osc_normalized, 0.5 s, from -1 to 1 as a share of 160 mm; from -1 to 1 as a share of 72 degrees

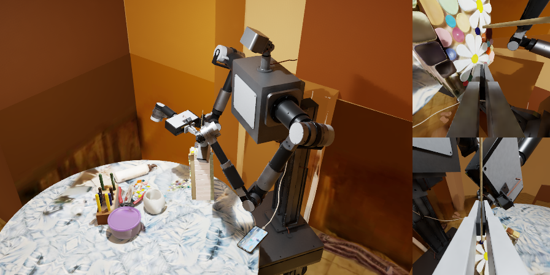R 291 -59 338, -40 91 -13, 91 41 1, 1. L 255 -23 269, -36 -60 -72, -37 -61 70, 0. Camera 782 1414 1386, -28 -78 -56, -94 34 0

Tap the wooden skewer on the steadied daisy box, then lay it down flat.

[-0.005, 0.001, -0.051, 0.000, 0.000, 0.000, 1.00, 0.002, -0.001, -0.045, -0.001, 0.001, 0.000, 1.00]
